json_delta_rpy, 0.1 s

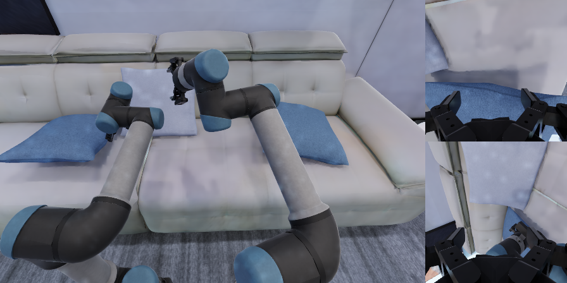R 475 122 492, 69 49 -53, -57 -7 -82, 85. L 557 437 207, 19 44 -88, -98 17 -13, 84. Camera -200 0 850, 73 -2 -69, -3 -100 0

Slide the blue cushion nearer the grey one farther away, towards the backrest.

{"left": {"position": {"x": 2.1, "y": 1.2, "z": -4.2}}}
